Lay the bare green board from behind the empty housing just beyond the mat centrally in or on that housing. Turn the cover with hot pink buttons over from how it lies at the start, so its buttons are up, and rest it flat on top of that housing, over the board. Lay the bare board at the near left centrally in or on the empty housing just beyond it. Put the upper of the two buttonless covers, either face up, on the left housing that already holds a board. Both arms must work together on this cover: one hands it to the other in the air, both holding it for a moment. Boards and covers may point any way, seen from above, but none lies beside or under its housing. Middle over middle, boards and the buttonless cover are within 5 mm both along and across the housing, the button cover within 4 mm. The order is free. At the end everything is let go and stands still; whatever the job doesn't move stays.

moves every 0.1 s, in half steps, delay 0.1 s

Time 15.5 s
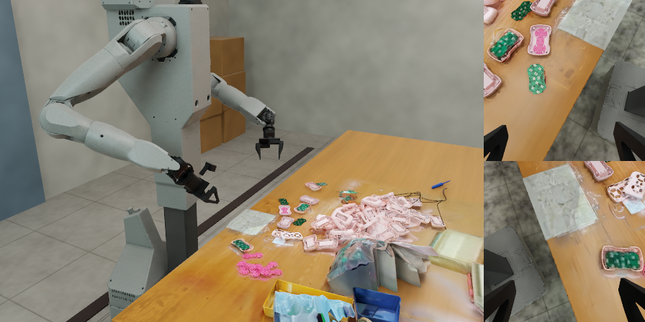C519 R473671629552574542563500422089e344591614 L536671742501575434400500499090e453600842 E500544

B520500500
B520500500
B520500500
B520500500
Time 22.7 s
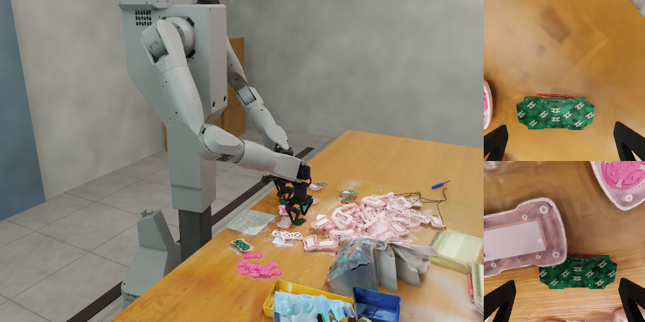C519 R563713664500600500559501581089e472615624 L551712718500600500481500598090e504613805 E500544

R506514504 L499516492
R505506502 L502506493
R504502501 L500502494
R504498501 L500498494
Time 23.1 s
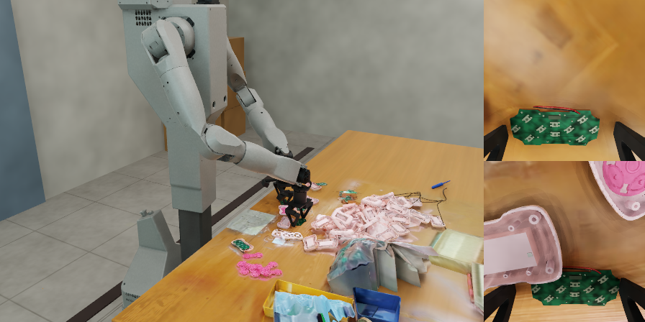C519 R563716665499600500559501581089e473616627 L551716718500600500481500598090e504614803 E500544

R504498501 L500498494
R504498501 L500496494
R504498501 L500496494
R504498501 L499496496
R504498501 L499496496
R504498501 L499496496
R504498501 L499498496
R504498501 L499498496
L499496496
R504498501 L499496496
R504498501 L499496496
L499496496
R507496502 L499496496
R510492503
R512492504
R511490502
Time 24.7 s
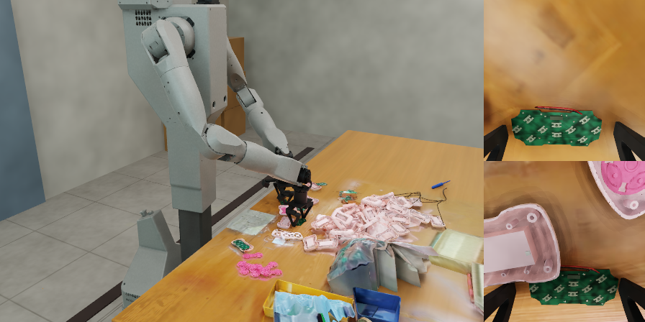C519 R564716665499600500559501581089e474615628 L551716717500600500481500598090e504614803 E500544

R509492501
R504492501
R504494499
R502494499
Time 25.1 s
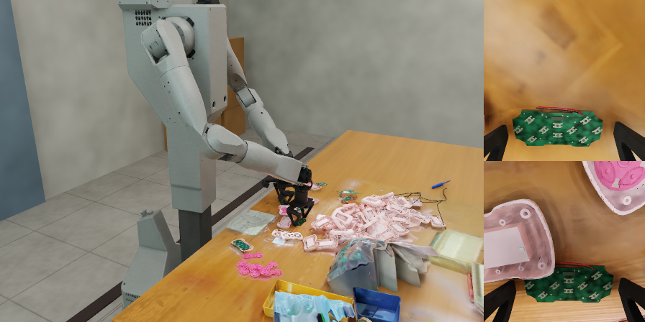C519 R565716666499600500559501581089e474615628 L551716717500600500481500598090e504614803 E500544

R503492501
R504494501
R504494499
R503492501
R503492501
R504494499
R502494499
R502492499
R504492499
R502494499
R502496499 L499500498
R501500497 L501504496
L501504496
R502498499 L501502496
R503498501497500499495 L501500497500500500495
R502498499499500498495 L499500496500500500495
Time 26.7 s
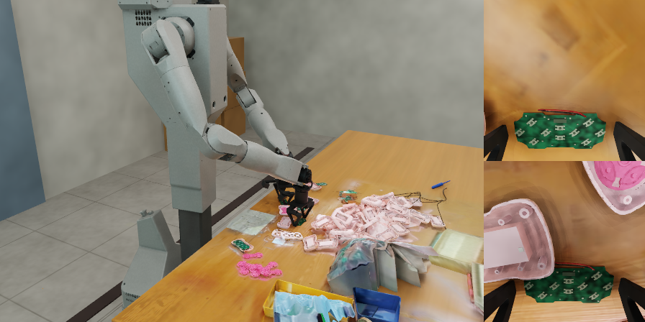C519 R565716666499600500559501581088e475615628 L551717716500600501481499598088e504614802 E500544

R503498501500500500490 L499500498500498500490
R503496501500500500490 L499500498500498500490
R503496501500500500490 L498500501500500500490
R503496501502500499490 L498500501498500501490
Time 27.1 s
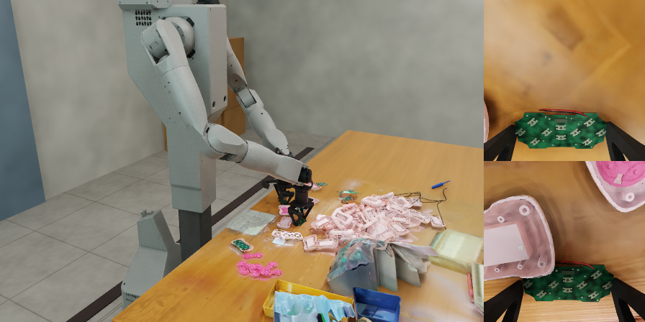C519 R565716665499600499558501581075e475615628 L551717716500600501481499598075e504614801 E500544

R501496502502500499490 L499500503498500501490
R501496502500500500490 L501500502500498500490
R503496503500500500495 L501498502500498500495
R503496501502502499495 L501500502500500500495
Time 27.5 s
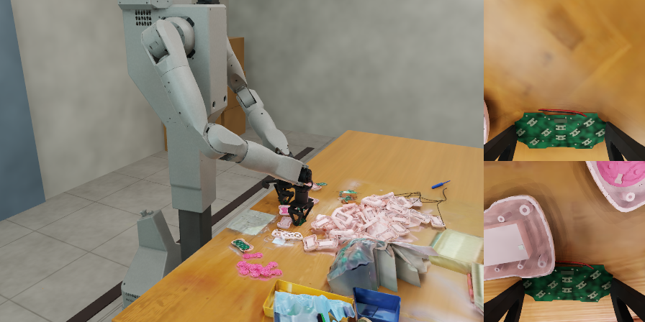C519 R565716665499600499558501581073e475615629 L551717716500600501482499598073e504615801 E500544

R504494501502502499495 L501488502500500500495
R508492499500500500505 L499478503500498500505
R513476495 L514460504500488500500
R515462495 L525448499499478498500
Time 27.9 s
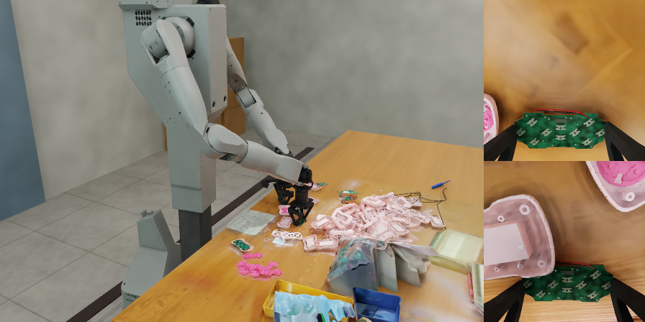C519 R565716665499600499558502581073e475615628 L550714714499600500481500598073e504614801 E500544

R495450493500494500500 L563454503499454498500
R480440492502486499500 L584464504499436498500
R453454481502480499500 L590478502501432497500
R435472472501476502500 L580486493502436499500
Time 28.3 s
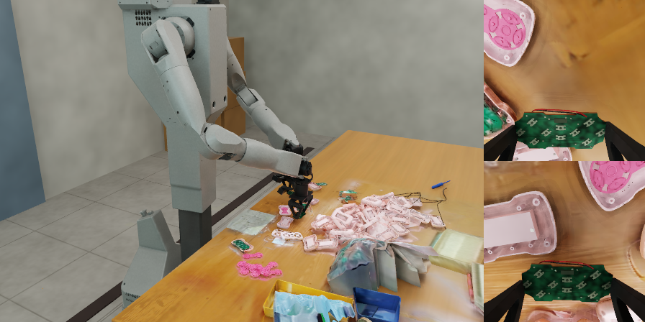C519 R564707666500600500552500585073e472614623 L565706716502600501448500585073e505615800 E500544

R433496473501480502500 L556500484498456501500
R443510478499486503500 L543510489498472501500
R464514487501494502500 L528516501500486500500
R480512492 L518518508501494502500
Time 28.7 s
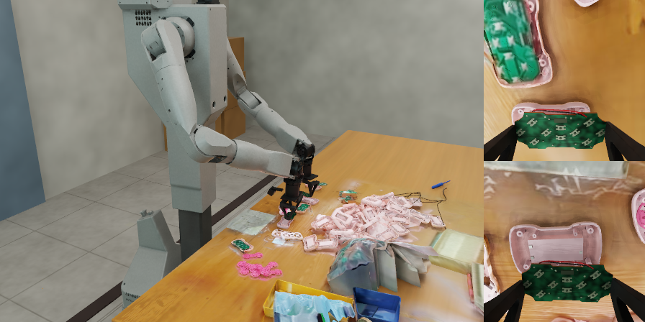C519 R553707661498600500542501591073e465614613 L576706715502600501426501568073e507617792 E500544

R491506499 L510510505
R495502498 L507504502
L504498499
R502494499 L501496497
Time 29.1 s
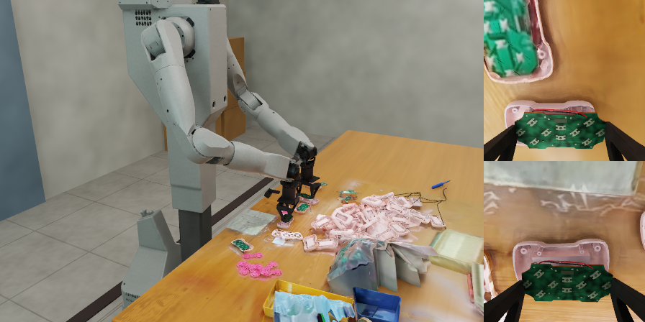C519 R551709661498600501541500591073e463614613 L578709716501600502425500566073e508617790 E500544

R502494499
R502494499
R500494500
R500494500
R501496497
R502496499
R500496500
R500494500
R501494497
R501496497
R502496499
R499500498 L507504502
R497504497 L514510504
R494508496 L518514504
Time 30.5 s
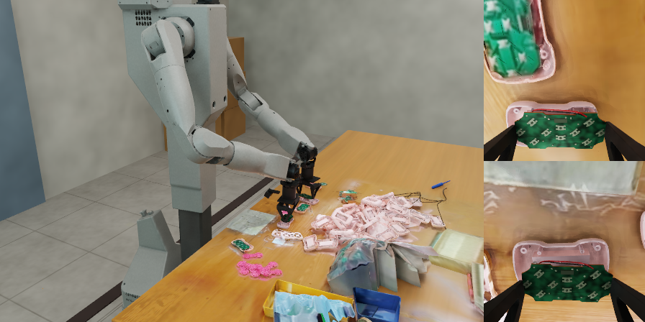C519 R551709661499600501541499591073e463614613 L579710716501600501425500566073e508617789 E500544

R494512494 L522514501
R495508493 L515508499
R495504498 L508502497
hold
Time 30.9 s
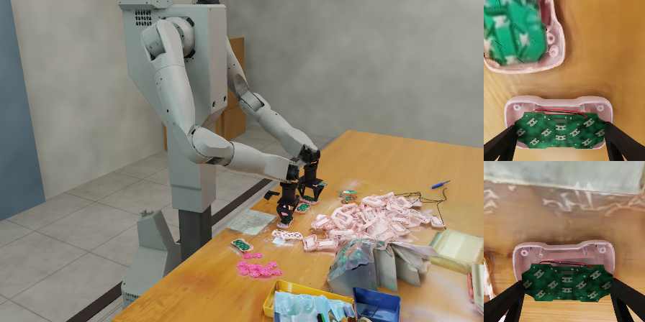C519 R551711660499600501541499591073e463614613 L582713718501600502425500566073e509617787 E500544

L501496496
L499496496
L499498496
L499496496
L499496496
L499496498
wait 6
R497500499
R496502499
R496502499
R496502499
hold
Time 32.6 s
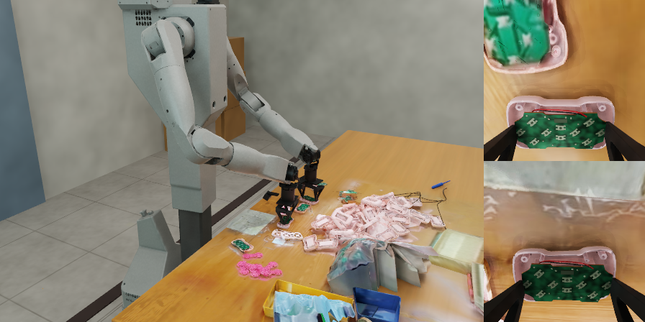C519 R550712661499600501541499591073e462615613 L582713717501600502425500566073e510617787 E500544

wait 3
L498498501
L495498504
R499498498 L494498506
L496496508
L496498506
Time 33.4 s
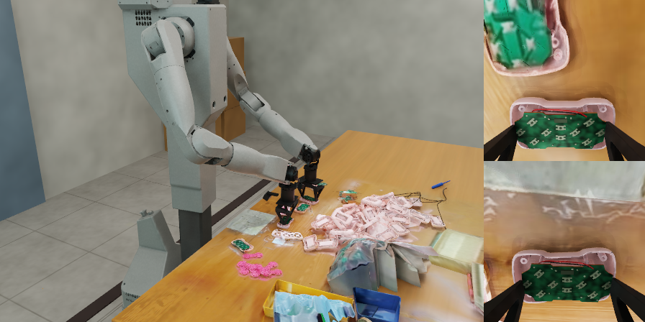C519 R550712661499600501541499591073e462615613 L582712717501600501425500566073e509617787 E500544

L498500505
hold
L498498505
L498498505
L499498503
L499500503
hold
L499498504
L499498504
L499498504
L499498504
L499498504
hold
L501498502
L503496503
L504496505
L505496502
L505496502
L503496503
L503496503
L501496504
L503496503
L503498503
L503496503
L501496504
L501498504
L503498503
L503496503
L501496504
L501496504
L504496505
L506496506
L507496508
L507496508
L506496506
L505496507
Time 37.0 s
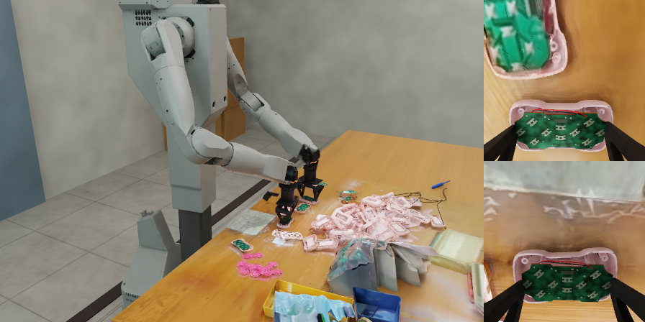C519 R549712661499600501541499591073e462615613 L582712716501600500425500566073e509617787 E500544

L504494505
L504494505
L504496505
L504496505
L503496503
L503496503
L504496505
L503496503
L503496503
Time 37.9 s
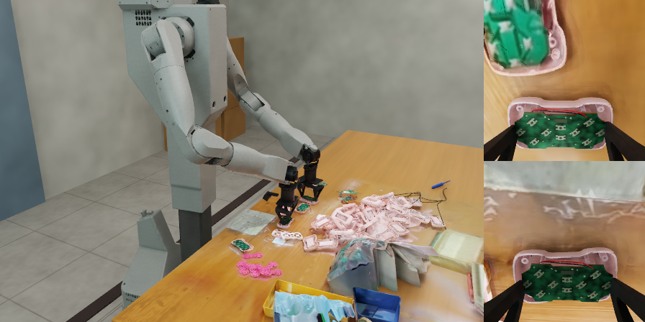C519 R549712661499600501541499591073e462615613 L582712717501600501425500566073e509617787 E500544

L503496501
hold
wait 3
R500496500500500500518 L499498498500500500518
R500498500500500500517 L500498500500500500518
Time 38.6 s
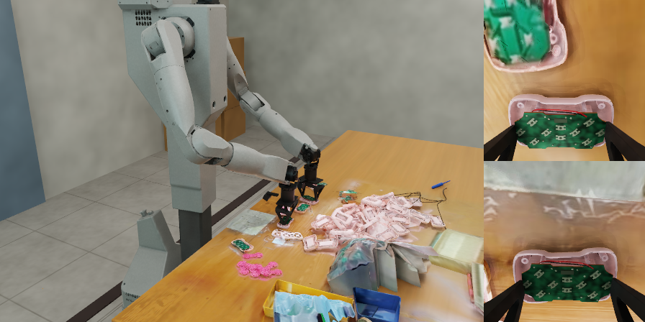C519 R549712661499600501541499591076e462615613 L582712717501600501425500566076e509617788 E500544

R500498500500500500512 L500498500500500500512
hold
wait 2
R500486500 L499490498
R500476500 L500482500
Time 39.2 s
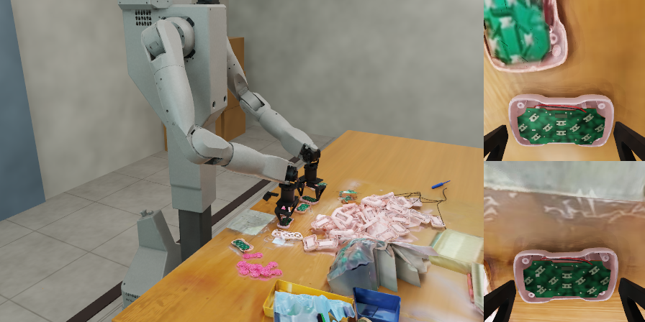C519 R549712660499600501541500591089e462615613 L582712717501600501425500566090e510617788 E500544

R497464492502514499500 L497466499496498501500
R497456491506526498500 L497456499495494504500
R493466479512546498500 L492454494488488513500
R485480469516564498500 L480460486480484522500
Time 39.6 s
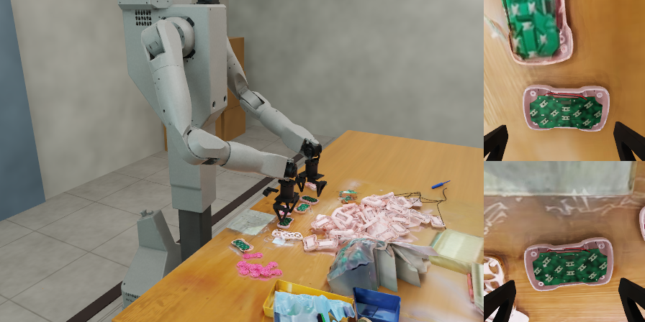C519 R549706659500600504553497585089e458615611 L582705716498600497423501564090e510616790 E500544

R476494464519574500496 L473468478471478532500
R468502465520578501500 L467472472467476537500
R468506469521580499495 L465474468465474540496
R471502472521580499500 L462478465465474540500
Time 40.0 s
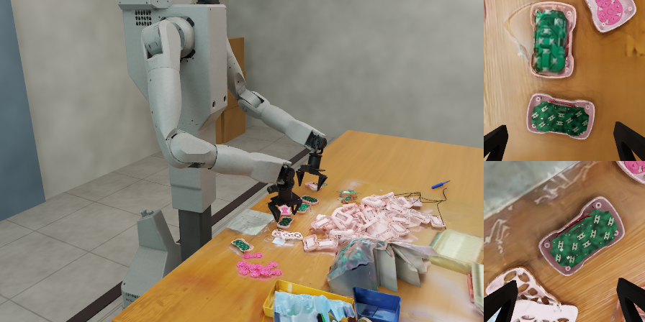C519 R547704651507599515589487543085e445617609 L580697713479594474414495551089e508617791 E500544

R471502472521580499500 L459478457464474541500
R473502471523580498500 L457478458464474541500
R472502474523580498500 L459478462465474540500
R472504476522580501500 L462476465465474540500
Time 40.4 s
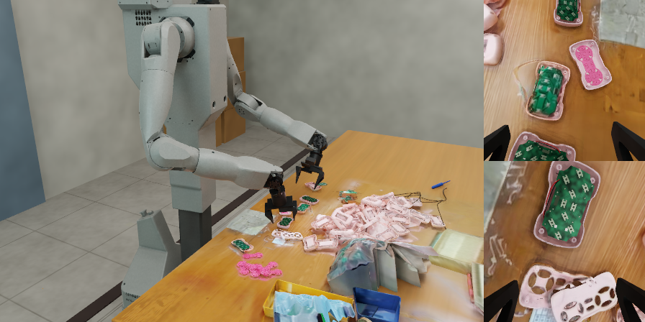C519 R544704642522595521597482483084e430621613 L574691706463575445409481536086e503620787 E500544

R475502483523580500495e432518558 L461476463464474541495
R477500489525580498495e435520574 L461478461464474541495
R476498485523580498494 L458478460466474542500e463514479
R477500483523580498500 L460476459464474542500e462514482
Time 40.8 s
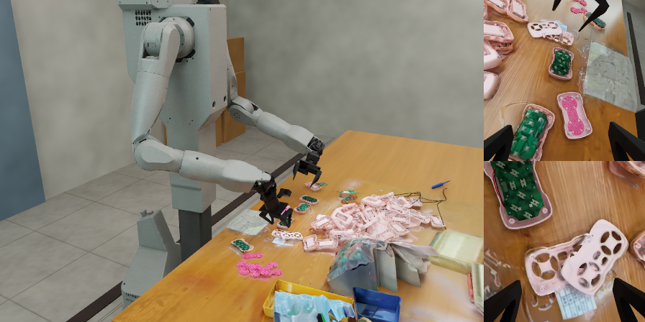C519 R541703634536592517569486429078e418625625 L569684700459546421410465526081e497623783 E500544

R483504495524572496500 L465476466465474540500
R489508500522568496500 L465476466465474540500
R498516507518550498500e509514614 L461474461464474542500
R507520508515536499500e523508589 L459474457462474543500
